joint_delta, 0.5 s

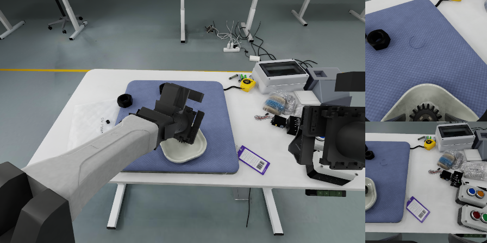R joints 1 75 79 -46 0 0, 343 -244 223, 75 1 -66, 1 -100 0, 74. L joints -24 122 97 -20 1 1, 498 22 56, 64 -30 -71, -43 -90 0, 61. Camera 141 8 548, 64 3 -77, 4 -100 -1

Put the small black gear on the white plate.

L517412477500500500502
